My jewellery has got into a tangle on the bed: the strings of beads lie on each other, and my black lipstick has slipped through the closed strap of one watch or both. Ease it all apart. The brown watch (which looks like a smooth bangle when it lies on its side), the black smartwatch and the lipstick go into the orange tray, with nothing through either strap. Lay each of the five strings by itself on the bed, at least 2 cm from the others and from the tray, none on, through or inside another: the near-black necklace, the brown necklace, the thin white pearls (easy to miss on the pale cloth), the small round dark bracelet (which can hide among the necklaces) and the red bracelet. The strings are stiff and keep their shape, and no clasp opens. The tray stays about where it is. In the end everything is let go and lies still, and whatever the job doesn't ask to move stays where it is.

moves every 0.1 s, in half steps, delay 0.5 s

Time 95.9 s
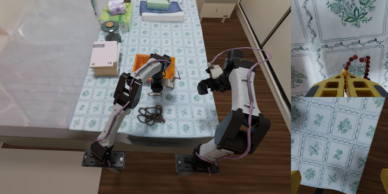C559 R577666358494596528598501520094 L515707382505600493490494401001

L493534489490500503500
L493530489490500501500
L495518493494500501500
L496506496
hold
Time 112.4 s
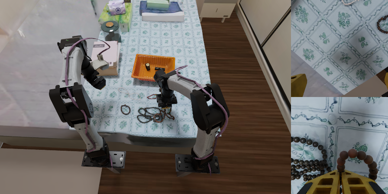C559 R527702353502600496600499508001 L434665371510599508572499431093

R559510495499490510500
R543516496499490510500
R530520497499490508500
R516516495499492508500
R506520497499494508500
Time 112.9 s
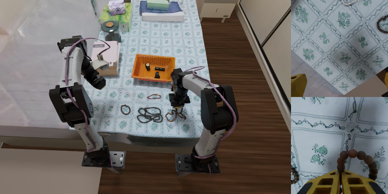C559 R545703353498600493600502507001 L434665371510599508572499431093

R501526494499494508500
R499530494497496506500
R499530494497498506500
R499526494495498506500
R499528492495498506500
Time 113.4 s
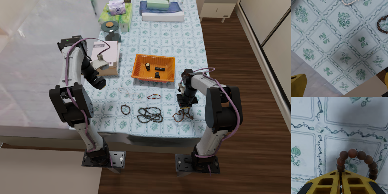C559 R551705354496600494599504510001 L434665371510599508572499431093

R499532492495498506500
R499532490495498506500
R499526490493500505500
R499520492495500506500
R499516492495500506500
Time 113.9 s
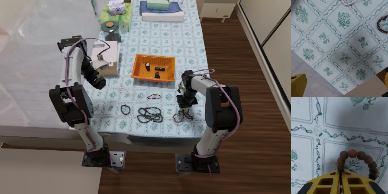C559 R551708354496600495599505511001 L434665371510599508572499431093

R499516492495500506500
R499516490493500505500
R499514490494500503500
R499510492
R498504496
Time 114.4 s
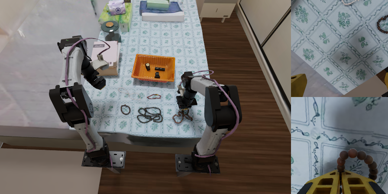C559 R551710354496600495599505511001 L434665371510599508572499431093

hold
hold
hold
hold
hold
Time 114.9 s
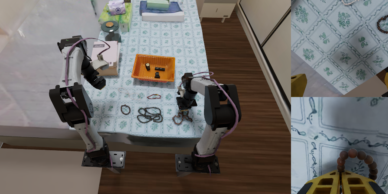C559 R551712353494600493599507511001 L434665371510599508572499431093

R500500500500500500522
R500498500500500500522
R500498500500500500514
hold
hold
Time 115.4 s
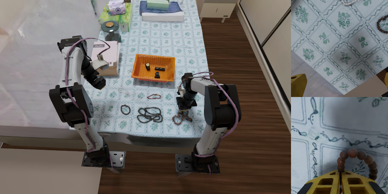C559 R551712353494600493599507511001 L434665371510599508572499431093

hold
R500482500
R500466500
R504432502
R505400507
R530372505510504499500
R553360497514510497500
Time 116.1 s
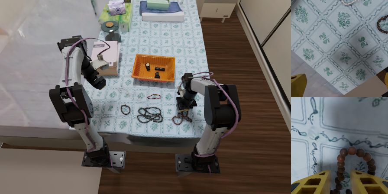C559 R551712353494600493599507511022 L433665371510599508572499431093

R576362485514514495540
R586368482513516495540
R588374480511514493540
R586376482511512493533
R572392481511508493524
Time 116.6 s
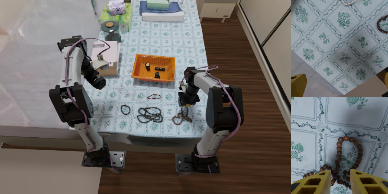C559 R555696355493600496599507508022 L433665371510599508572499431093

R558408479509506493508
R532440481505502494500
R513464485
R503478490
R501482494504498496500
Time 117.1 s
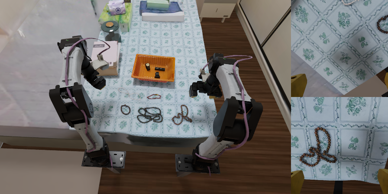C559 R572673355495600506600506495094 L433665371510599508572499431093

R500480498507498495500
R502480500507498495500
R502482500507500495500
R502486500
R502492500
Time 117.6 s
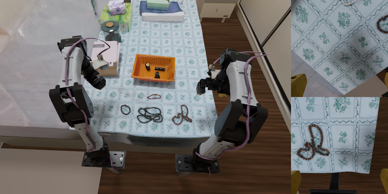C559 R576668352496600506600505494094 L433665371510599508572499431094

hold
hold
hold
hold
hold
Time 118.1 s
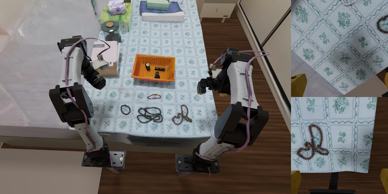C559 R577666352497600508600503494094 L433665371510599508572499431094

hold
hold
hold
hold
hold
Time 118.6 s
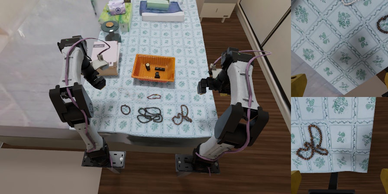C559 R577666352498600509600503494094 L433665371510599508572499431094

hold
hold
hold
hold
hold
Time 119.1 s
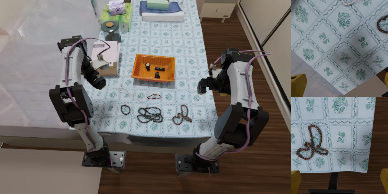C559 R577666352498600509600503494094 L433665371510599508572499431094

hold
hold
hold
hold
hold
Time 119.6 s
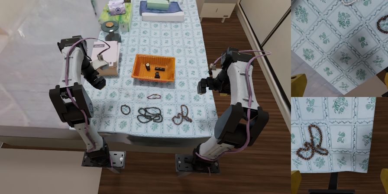C559 R577666352498600509600503494094 L433665371510599508572499431094

done
